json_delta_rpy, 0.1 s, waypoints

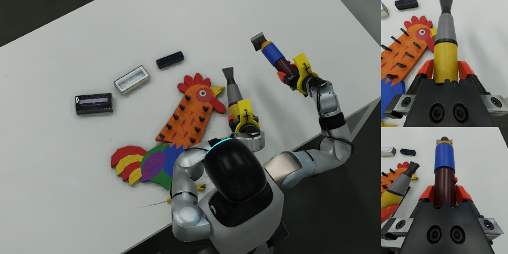R 269 -357 142, 82 4 -58, 4 -100 -1, 39. L 239 -181 77, 69 -25 -68, -34 -94 0, 47. Camera -291 317 1672, 33 -21 -92, -53 -85 0

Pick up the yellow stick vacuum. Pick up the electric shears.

{"right": {"position": {"x": -0.1, "y": -0.1, "z": 0.1}, "rotation": {"roll": -0.1, "pitch": 0.3, "yaw": -0.1}, "grip": 0.00}, "left": {"position": {"x": 10.1, "y": -12.1, "z": -5.0}, "rotation": {"roll": 0.1, "pitch": -0.7, "yaw": 1.8}, "grip": 0.02}}
